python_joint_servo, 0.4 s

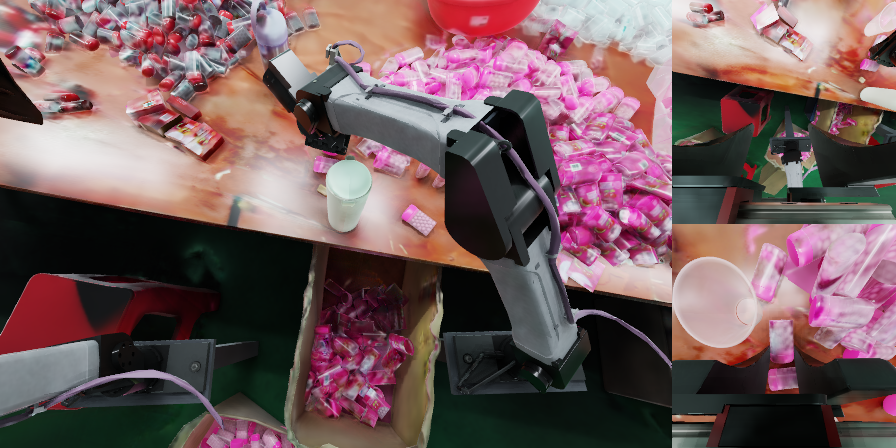R joints 42 139 115 -45 32 55, 435 -8 22, 58 -19 -79, -32 -95 0, 36. L joints 10 85 110 -87 6 10, 276 356 310, 48 -2 -88, -3 -100 1, 87. Camera 52 1 558, 34 -2 -94, -3 -100 1
right.servo_j([0.741, 2.428, 2.002, -0.789, 0.564, 0.960])
right.gripper.move(0.036)
left.servo_j([0.180, 1.487, 1.919, -1.515, 0.108, 0.181])
left.gripper.move(0.087)

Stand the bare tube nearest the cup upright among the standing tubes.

right.servo_j([0.742, 2.408, 2.038, -0.825, 0.567, 0.953])
right.gripper.move(0.025)
